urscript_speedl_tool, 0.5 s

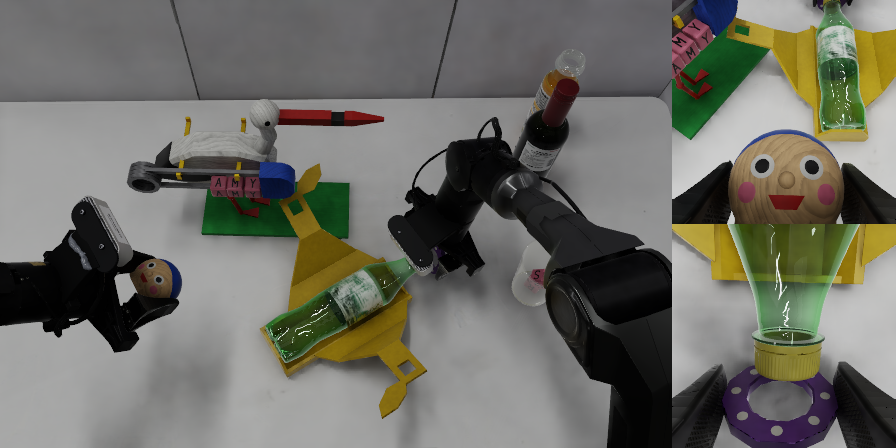R 135 845 386, -15 98 -11, -55 1 83, 56. L -204 666 270, 57 74 35, 53 -1 -85, 55. Camera 879, 0 89 46, 100 0 0

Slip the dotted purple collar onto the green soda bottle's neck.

speedl(in_tool([0.021, 0.001, 0.004, 0.00, 0.00, 0.00]), a=5) # right
rq_move(139) # right
speedl(in_tool([0.000, 0.000, 0.000, 0.00, 0.00, 0.00]), a=5) # left
rq_move(143) # left
